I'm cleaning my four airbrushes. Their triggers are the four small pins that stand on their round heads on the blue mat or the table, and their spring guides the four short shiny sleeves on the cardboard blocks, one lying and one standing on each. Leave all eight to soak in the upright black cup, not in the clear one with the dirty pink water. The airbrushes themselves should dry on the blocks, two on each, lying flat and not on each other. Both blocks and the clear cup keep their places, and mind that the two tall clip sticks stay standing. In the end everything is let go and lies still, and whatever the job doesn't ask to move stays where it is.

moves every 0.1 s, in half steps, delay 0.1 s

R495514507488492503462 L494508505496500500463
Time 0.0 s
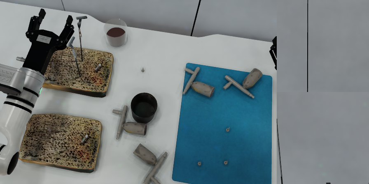C564 R582647356495496600599510506063e570611241 L453644370529487595596500471062e429608266

R489528515478484506462 L489516509492500501463
R506536497462476502474e550500459 L473536515478502500476
R519538484450470501492 L462554518468504501494
R519530450445472491500 L438562506456508506500
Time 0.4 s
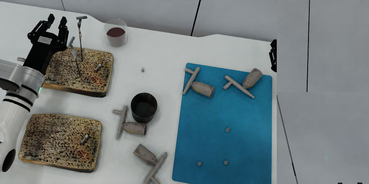C564 R579654357479516596596521517025e576610237 L451650372530498595595496470027e422604267

R505530429443472487500 L439570488444510507500
R475536408440472484500 L444552459441514510500e371400496
R468544401438478482500 L452534438441514510500e389390493
R457536410444486479500 L471516408439518514500
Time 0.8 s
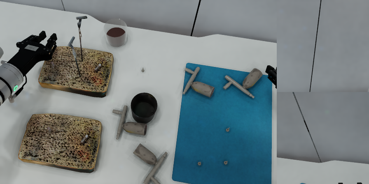C564 R574662341463556575593529524025e597597230 L444663366539535585592485465027e401589270

R479512448466492481500 L479502444465510511500
R469510445468492481500 L487486445467508509500
R480514456473498487500 L498500454472506505500e480448498
R466502459478494482500 L502482440467506513500e475438488
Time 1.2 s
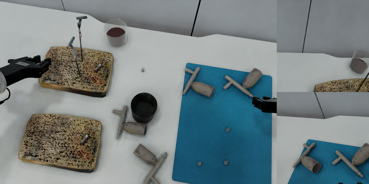C564 R567669326467579552595527518025e606578237 L442664352542561567590478463026e390570270

R479500466482506484500 L501492448475504510500
R454502440473502474500 L506488421463502510500
R457494428473510466500 L516490394448498519500
R451484424480508464500 L533476388446498527500
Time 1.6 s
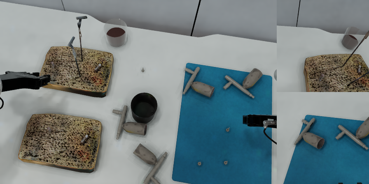C564 R560671314482591536598517505025e603568247 L444663337539579547591474468027e388559271

R471484449491506473500 L522480389453498539500
R487488467498504482500 L513488386455496538500
R499494486499502492500e493510507 L496494412469498535500
R497500494 L487494429479498528500
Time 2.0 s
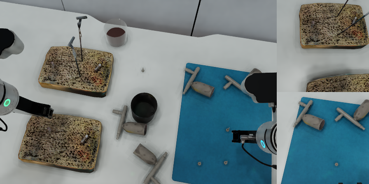C564 R556668305500595531600501499025e597567255 L447661313516597517597488480026e396548280

L486496459490500519500
L492496479495500511500
L497498492
L499500494e498508498
